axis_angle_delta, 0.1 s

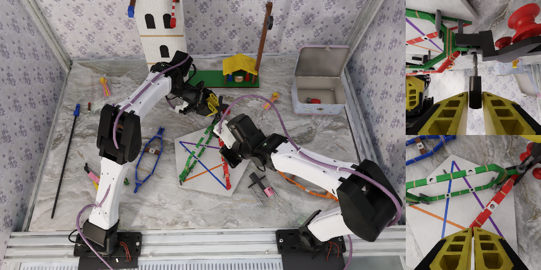R 270 -59 95, 40 42 -81, 73 -69 1, 0. L 414 -31 121, -16 -79 -59, 97 -22 3, 15. Camera -152 2 953, 49 1 -87, -1 -100 -2

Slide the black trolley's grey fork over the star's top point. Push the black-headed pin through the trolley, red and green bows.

left position: -0.1 -0.1 -0.9; rotation: -0.08 0.91 -0.41 1.7; gripper: 0.0
